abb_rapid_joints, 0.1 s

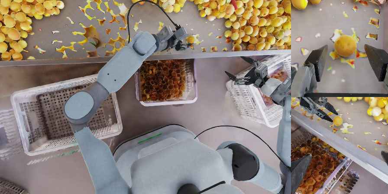R joints -133 51 109 123 51 -34 -51, 304 -447 531, 75 30 -59, 39 -92 3, 101. L joints -16 -86 67 -64 -79 19 29, 489 -334 430, -5 -87 -48, -98 -5 20, 55. Camera 348 91 1318, -6 -13 -99, -34 -93 15
T_ROB_R: MoveAbsJ [-132.7,50.5,109.3,122.9,50.9,-34.0,-51.2], vmax, fine, tool0;
T_ROB_R: g_MoveTo 101.4;
T_ROB_L: MoveAbsJ [-15.7,-86.0,67.3,-64.1,-78.7,19.4,28.7], vmax, fine, tool0;
T_ROB_L: g_MoveTo 55.0;

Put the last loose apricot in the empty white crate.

T_ROB_L: MoveAbsJ [-15.3,-87.2,67.7,-62.8,-78.4,19.2,28.7], vmax, fine, tool0;
T_ROB_L: g_MoveTo 47.9;
